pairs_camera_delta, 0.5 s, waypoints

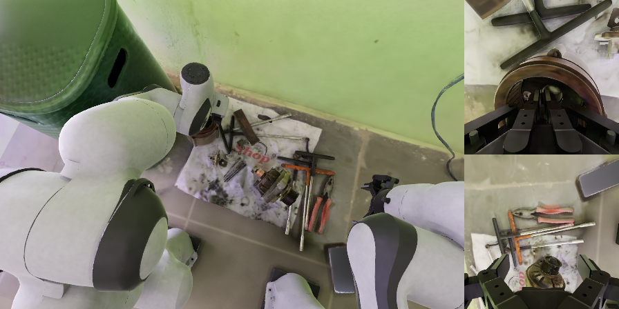R 327 129 571, 2 18 98, -34 93 -17, 85. L -110 -130 870, -6 21 98, -23 95 -22, 5. Camera 921, 0 -21 -98

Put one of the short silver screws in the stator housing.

L: position x=-6 y=-12 z=+4 rotation rx=+1.7 ry=-0.2 rz=-0.2 grip=+15
